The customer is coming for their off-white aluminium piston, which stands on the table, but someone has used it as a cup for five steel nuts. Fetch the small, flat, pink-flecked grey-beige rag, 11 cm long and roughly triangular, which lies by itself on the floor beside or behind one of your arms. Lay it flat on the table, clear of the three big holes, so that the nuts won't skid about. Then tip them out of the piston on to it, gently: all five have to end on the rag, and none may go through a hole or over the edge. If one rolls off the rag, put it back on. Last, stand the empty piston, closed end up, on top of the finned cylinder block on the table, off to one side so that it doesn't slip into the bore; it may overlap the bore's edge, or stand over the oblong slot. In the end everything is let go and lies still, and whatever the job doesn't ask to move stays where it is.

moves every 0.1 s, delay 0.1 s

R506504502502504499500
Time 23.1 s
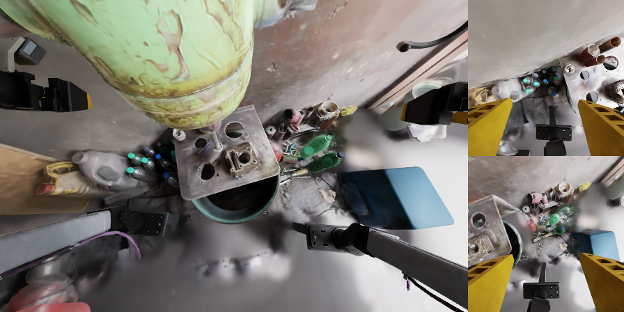C568 R603565293502588547600502492093 L400564308502588548600501494093

R512508505504508499500
R518522503503513499500
R523530500504517500500
R528543495502522500491
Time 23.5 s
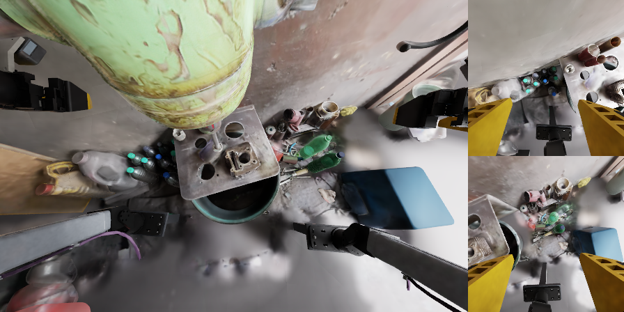C568 R606574293505590544599503484093 L400564308502588548600501494093

R530552493501524501491
R532561493499526502486
R533565493498526502491
R534564494499526502487
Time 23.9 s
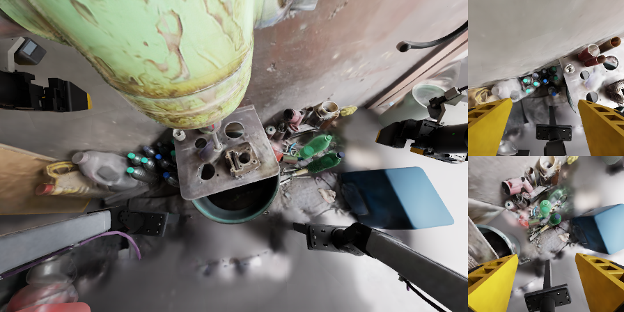C568 R614596287510594534592504461076 L400564308502588548600501494093

R534563495500526501491
R534566497500525501486
R534569498500524501491
R534571499500522500487
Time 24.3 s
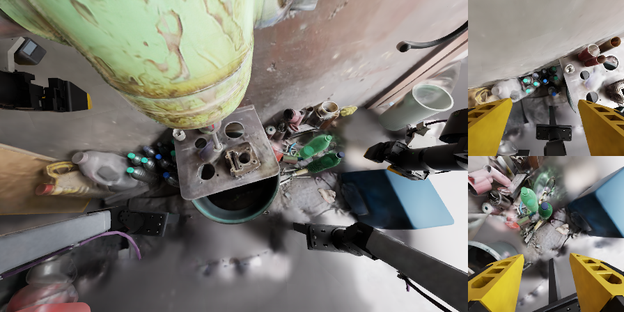C568 R621619282513596525580505440059 L400564308502588548600501494093

R534571500501521499491
R532572501502519498486
R531573502503518497491
R528574503503515497486
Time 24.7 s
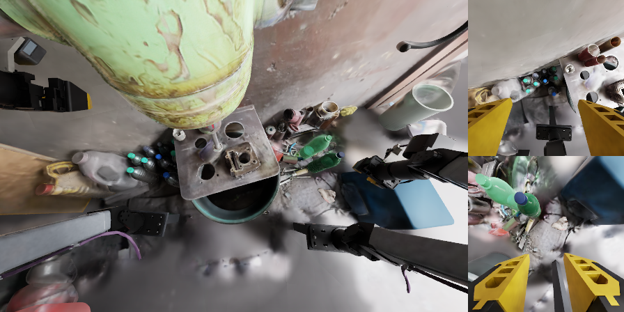C568 R628645279513598517567504426042 L400564308502588548600501494093

R527574505503513497491
R523575506504509497487
R519576507504506496491
R511578503502503498495
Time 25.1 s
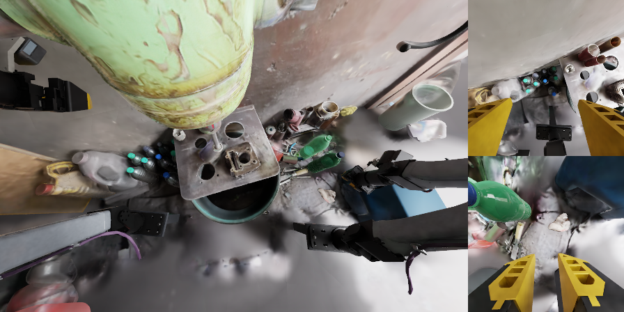C568 R632672277512599513560503420024 L400564308502588548600501494093

R506579500500501499500
R506570500500501500500
R504562497499501500500
R502548496498501501500
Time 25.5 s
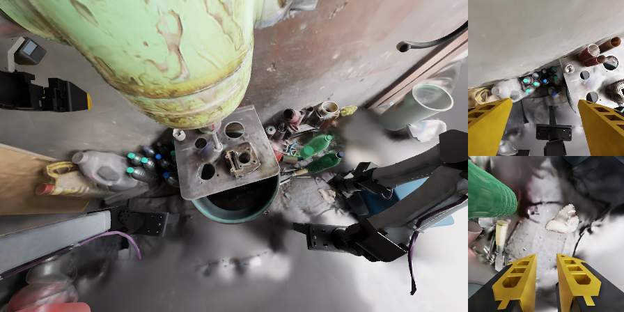C568 R631698274508599508559502419024 L400564308502588548600501494093

R499540493497501502500
R497528491496501502500
R494520489496501503500
R494512489496501503500
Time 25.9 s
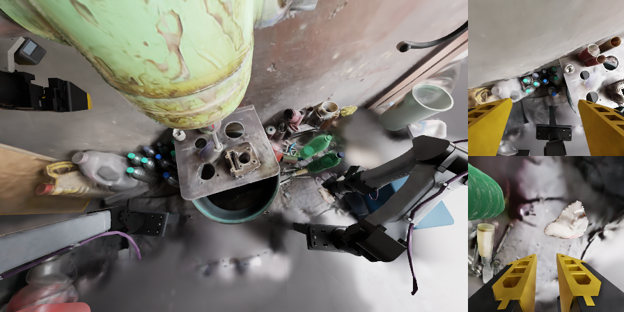C568 R630708274507600507559501419024 L400564308502588548600501494093

R495507490496501502500
R496505491497501502500
R496505491497501502500
R495505490497501502500
R495505490497501502500
R496504491497501502500
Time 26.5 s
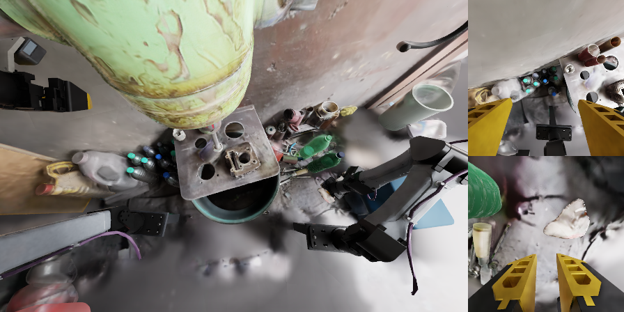C568 R630709273506600506558501419024 L400564308502588548600501494093

R497503493
R499501496
R499501498
R499501498
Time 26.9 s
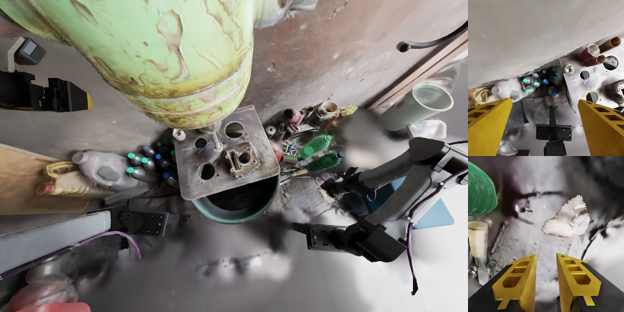C568 R630709273506600505558501418024 L400564308502588548600501494093

R499501498
R499500498
R499500498
R498500498
R498500498
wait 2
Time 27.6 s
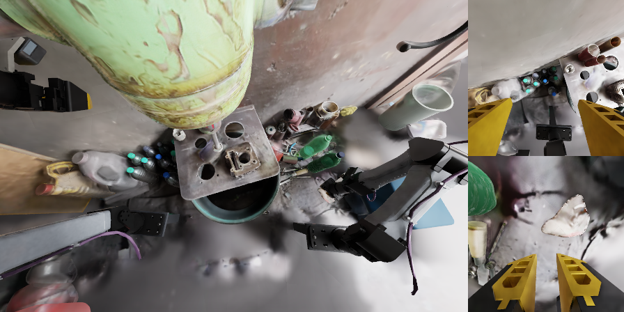C568 R630709272506600505558501418024 L400564308502588548600501494093

hold
hold
R497508497497492503500
R494516495495485507500
R499527500495479507500
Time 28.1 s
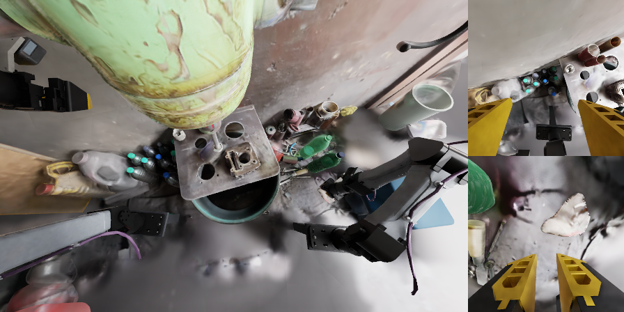C568 R630711272504600502561500421024 L400564308502588548600501494093

R503533505496476506500
R505532509499481503500
R505528510501487501500
R502519506501493501500
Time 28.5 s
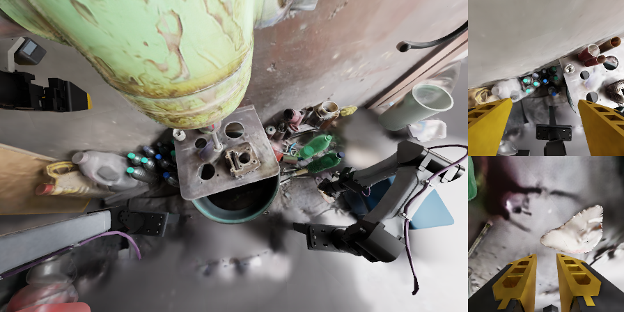C568 R632722274502600500573499432024 L400564308502588548600501494093

R500513504501496501500
R499506503501497501500
R499502503
R499501502
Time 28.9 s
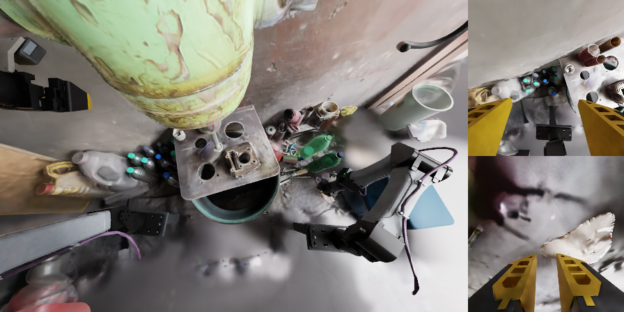C568 R633725275502600500575499433024 L400564308502588548600501494093

R499500503
R499500502
R499500502
R499501502
R499501502
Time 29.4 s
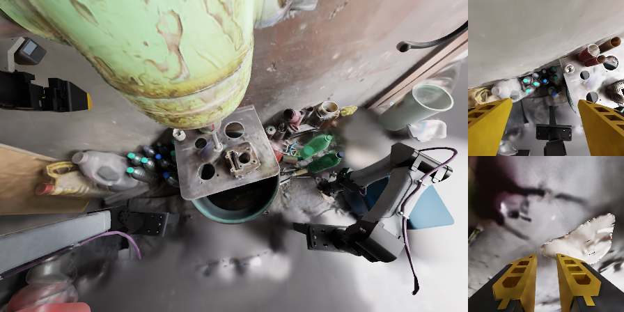C568 R633725275502600500576499435024 L400564308502588548600501494093

R499500502
R498500500
R498500500
R498500500
R498500500
R498500500
hold
